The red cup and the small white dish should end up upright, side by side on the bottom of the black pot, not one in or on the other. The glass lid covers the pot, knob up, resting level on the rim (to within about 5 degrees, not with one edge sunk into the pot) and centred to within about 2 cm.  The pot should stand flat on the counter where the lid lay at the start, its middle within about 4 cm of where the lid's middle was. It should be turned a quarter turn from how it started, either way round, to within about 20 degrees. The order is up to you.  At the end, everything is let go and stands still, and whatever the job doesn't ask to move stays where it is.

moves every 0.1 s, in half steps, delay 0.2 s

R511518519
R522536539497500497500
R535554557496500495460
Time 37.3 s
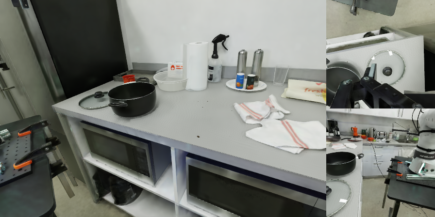C527 R373480427485598511423481561084e324420317

R542564569495500494460
R547568572494500492460
R549566574494500492467
R551562574495500491477
R553556576495500491485
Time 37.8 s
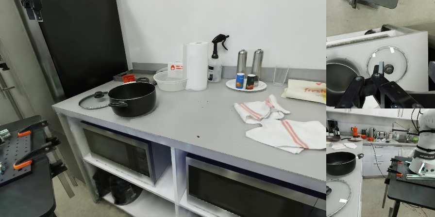C527 R378491437487599509422484561055e330416326

R554554577494500490494
R552552579494502490500
R554554580494502490500
R552554581492502491500
R552556581492502491500
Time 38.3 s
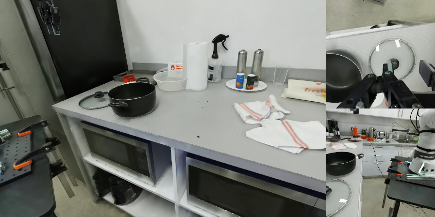C527 R385503448491599505421490560040e339413339

R554556583494502490500
R554558583494502490500
R552558584495502491500
R551558583495502491500
R552558584495502491500
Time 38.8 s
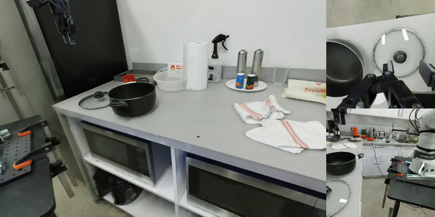C527 R393514460497600501420497560040e350412354

R552560584495502491500
R552560584495502491500
R550562586495502491500
R550562586495502491500
R548562585497502490500
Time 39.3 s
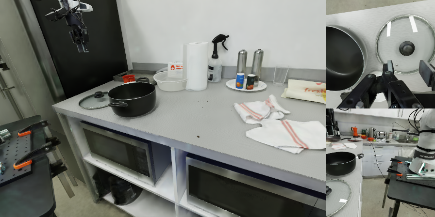C527 R400526471503600496420504560040e361417368

R546562587497502490500
R546562587497502490500
R546564587497502490500
R549566584497502490500
R551566583495502491500
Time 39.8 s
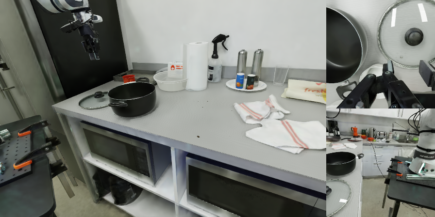C527 R407538483508599493420511559040e371425382

R552566581495502491500
R552566579494502490500
R554566575494502490500
R553566573494502490500
R552568571494502490500
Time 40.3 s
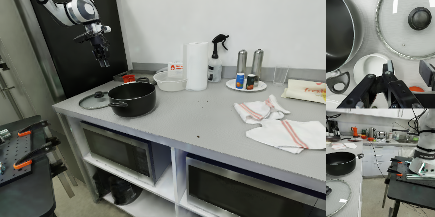C527 R414551495512599491420515558040e378437395

R552568569494504490500
R552568566494504490500
R548564561494504490500
R541550549495502491500
R537542542495502491500
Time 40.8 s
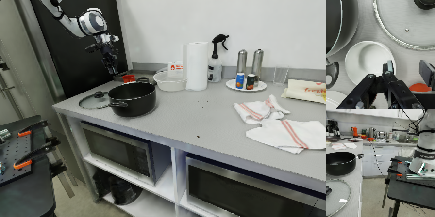C527 R421564504515598488420519557040e381451406

R534534534496502493500
R531526528496502493500
R528522524496502493500
R525518521495500494500
R520510515496500495500
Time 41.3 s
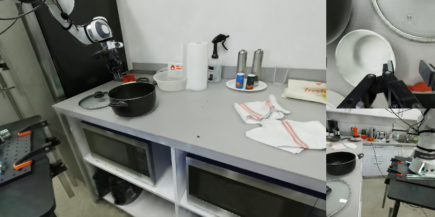C527 R425572509517598487421521558040e382461411

R519508513498500494500
R519508510
R519510507498500494500
R519512507
R518508506
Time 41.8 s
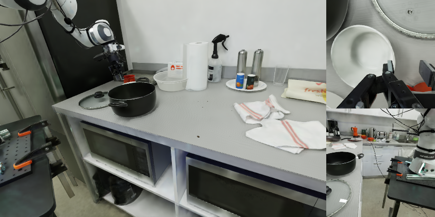C527 R426575511517598487422522558040e383466413

R516504507
R515498508
R514494507
R514494507
R512494505
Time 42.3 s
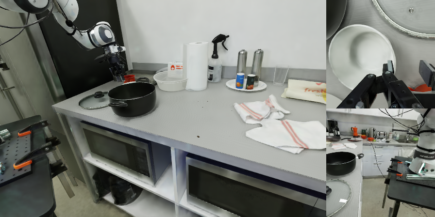C527 R426577511517598486422522559040e383467414

R511496504
R507498502
hold
hold
hold
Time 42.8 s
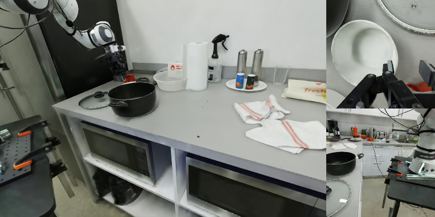C527 R428576512520597486422524558040e382468414

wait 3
R509520490
R520540481
R522554479
R520562483
R515554493
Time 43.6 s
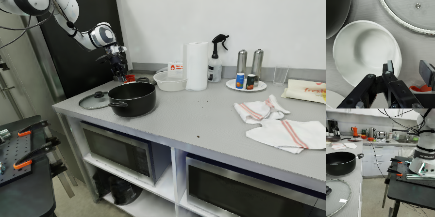C527 R430580509520597484423526558040e383470415

R512544498504498502500
R508530504504496502500
R506522508507498502500
R506514510507498502500
R505510509507498502500
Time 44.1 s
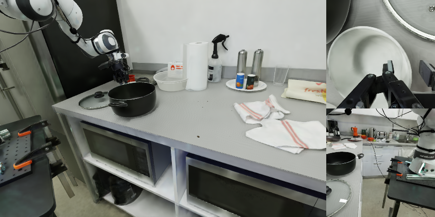C527 R432588507520596482423526558040e384474415

R505508509507498502460
R505506509507498502460
R505506509507498502463
R505506509506498501471
R502504506506498501480
